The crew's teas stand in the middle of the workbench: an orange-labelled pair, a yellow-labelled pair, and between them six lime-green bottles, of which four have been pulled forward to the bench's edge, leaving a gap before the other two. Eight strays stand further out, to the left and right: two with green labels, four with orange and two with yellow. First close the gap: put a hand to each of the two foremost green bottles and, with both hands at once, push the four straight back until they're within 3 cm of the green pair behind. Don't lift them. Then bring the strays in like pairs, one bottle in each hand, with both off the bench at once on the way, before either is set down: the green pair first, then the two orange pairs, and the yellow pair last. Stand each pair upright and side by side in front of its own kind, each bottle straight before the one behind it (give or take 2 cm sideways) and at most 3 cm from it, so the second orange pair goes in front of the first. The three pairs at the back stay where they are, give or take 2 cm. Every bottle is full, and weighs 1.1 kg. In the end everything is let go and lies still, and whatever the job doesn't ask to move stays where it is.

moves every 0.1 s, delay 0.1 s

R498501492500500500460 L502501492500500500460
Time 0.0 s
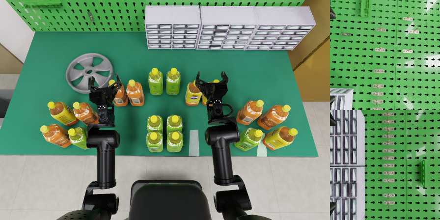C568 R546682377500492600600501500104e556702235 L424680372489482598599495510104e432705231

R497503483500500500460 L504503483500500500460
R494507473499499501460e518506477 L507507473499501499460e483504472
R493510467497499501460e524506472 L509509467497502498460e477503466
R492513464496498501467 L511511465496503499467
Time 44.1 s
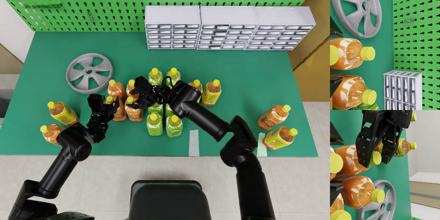C568 R449704348414549515517499599060e556662278 L428704351506542591600499494061e383681227

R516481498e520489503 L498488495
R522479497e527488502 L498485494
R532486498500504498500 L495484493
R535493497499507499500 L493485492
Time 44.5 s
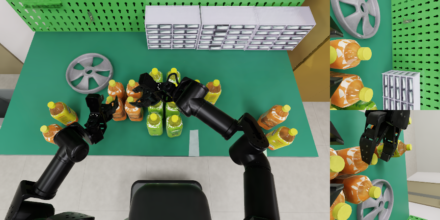C568 R455697347414549516518500598061e564659278 L427700349506542591600499494062e381679226

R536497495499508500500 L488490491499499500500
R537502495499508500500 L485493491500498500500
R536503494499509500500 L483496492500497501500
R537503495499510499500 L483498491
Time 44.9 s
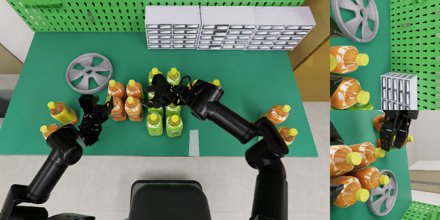C568 R469694346417549526530500595061e578660274 L423696346505542591600499495062e378676223

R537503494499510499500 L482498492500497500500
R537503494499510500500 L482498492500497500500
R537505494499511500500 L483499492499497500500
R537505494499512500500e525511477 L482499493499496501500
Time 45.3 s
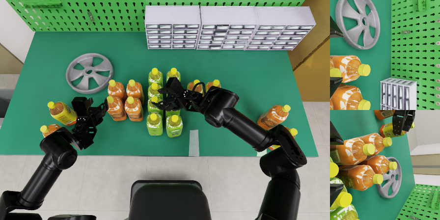C568 R484694345422549539544499590061e590661267 L416694343501542591600498499062e376674218

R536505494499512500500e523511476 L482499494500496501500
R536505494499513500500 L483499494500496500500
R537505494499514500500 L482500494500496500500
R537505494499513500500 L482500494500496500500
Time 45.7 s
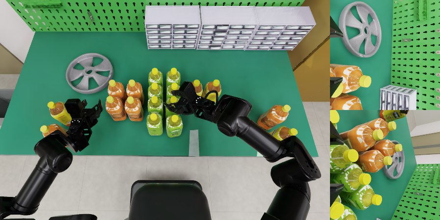C568 R498694344430549553560499580061e599664258 L410694341496542591600499505062e374672214

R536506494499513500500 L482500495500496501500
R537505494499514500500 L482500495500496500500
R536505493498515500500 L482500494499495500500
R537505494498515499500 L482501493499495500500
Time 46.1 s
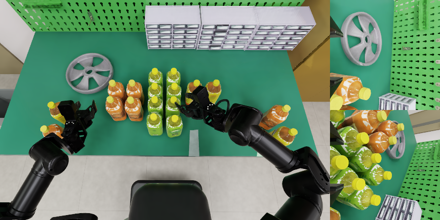C568 R513694342442549566575500566061e607664249 L403694339491542590599499510062e374671211

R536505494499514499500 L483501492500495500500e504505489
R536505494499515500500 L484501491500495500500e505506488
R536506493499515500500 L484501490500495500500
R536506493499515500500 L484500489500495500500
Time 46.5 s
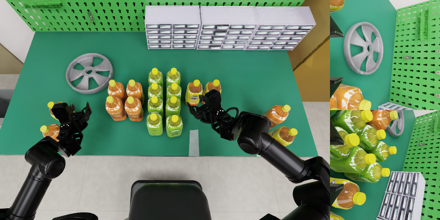C568 R528693341458549577588500548061e613662241 L396694336485542590599499517062e375673207

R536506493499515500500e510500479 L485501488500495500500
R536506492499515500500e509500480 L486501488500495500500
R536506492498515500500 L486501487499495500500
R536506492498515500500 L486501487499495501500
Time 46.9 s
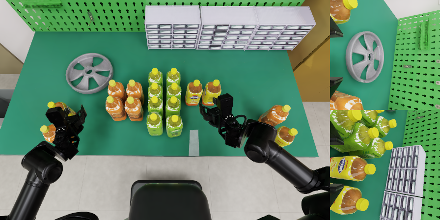C568 R542694339476548584596500527061e617661234 L391694331479542588597499523062e376674202

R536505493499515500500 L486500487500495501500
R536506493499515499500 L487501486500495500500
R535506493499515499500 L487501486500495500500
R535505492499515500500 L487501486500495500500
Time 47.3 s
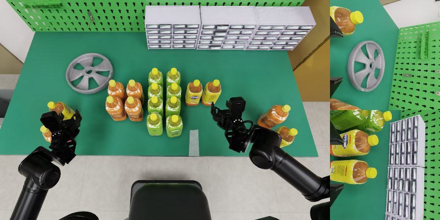C568 R557694337496548587600500505061e620658228 L386694326473542587595499530062e378674197

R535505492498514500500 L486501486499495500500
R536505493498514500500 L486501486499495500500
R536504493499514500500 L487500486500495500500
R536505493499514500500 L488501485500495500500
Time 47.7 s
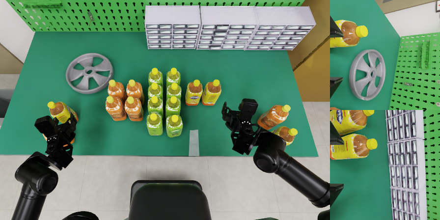C568 R572694335514549586599501484061e622655224 L380694321468542585593499536062e380675192

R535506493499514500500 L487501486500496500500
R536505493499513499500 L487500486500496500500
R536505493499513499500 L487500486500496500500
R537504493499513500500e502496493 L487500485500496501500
